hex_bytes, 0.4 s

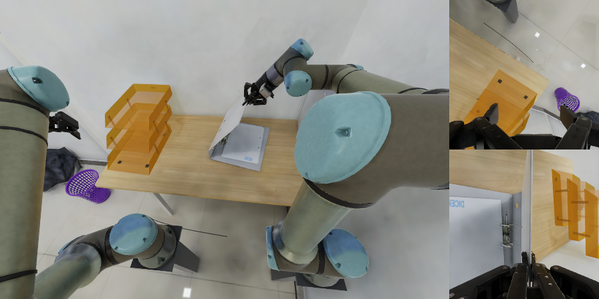R 74 484 669, -58 79 18, -75 -61 25, 4. L -534 378 362, -12 97 23, -90 -1 -43, 88. Camera 771, -4 77 63, 100 5 0

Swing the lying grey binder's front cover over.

B2BA9484AC3A8D97DFFFA800800800800800800000
